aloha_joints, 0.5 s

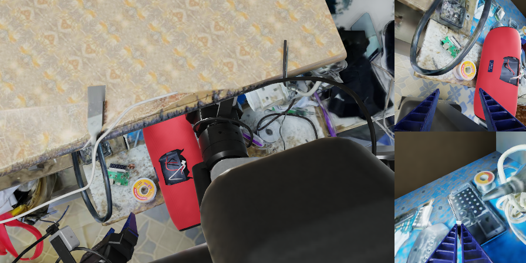R joints -22 -15 70 -86 48 75 28, 388 -65 55, 89 -14 -44, -29 -91 -29, 7. L joints 53 42 -13 -139 28 25 51, 154 201 105, 60 -32 -73, 23 -81 54, 64. Camera 129 48 1107, 15 -5 -99, -33 -94 0
[0.929, 0.742, -0.230, -2.420, 0.497, 0.430, 0.894, 0.62, -0.392, -0.266, 1.217, -1.509, 0.830, 1.313, 0.484, 0.07]

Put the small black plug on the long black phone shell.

[0.929, 0.742, -0.230, -2.420, 0.497, 0.430, 0.894, 0.61, -0.454, -0.256, 1.235, -1.420, 0.805, 1.295, 0.494, 0.00]
